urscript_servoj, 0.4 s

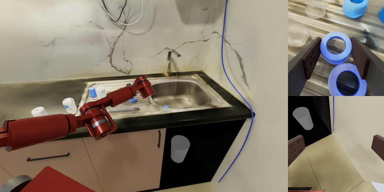R joints 79 -103 -67 -121 13 63 -30, 415 -361 -113, 74 -2 -67, -1 -100 2, 94. L joints -152 -101 125 -30 18 80 -82, 754 419 19, 44 54 -72, 78 -63 0, 39. Torso joints 589. Base. Head 23 34. Camera 101 21 529, 76 33 -56, 39 -92 -1
servoj([1.3863, -1.8011, -1.1721, -2.1112, 0.2268, 1.0964, -0.5181]) # right
rq_move(0) # right
servoj([-2.6466, -1.7675, 2.1790, -0.5211, 0.3162, 1.4038, -1.4290]) # left
rq_move(149) # left
set_torso([0.589])
set_base([0.000, 0.000, 0.0000])
set_head([0.3979, 0.5975])

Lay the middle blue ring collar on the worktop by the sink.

servoj([-2.7566, -1.7646, 2.1594, -0.5742, 0.2773, 1.5291, -1.3336]) # left
rq_move(190) # left
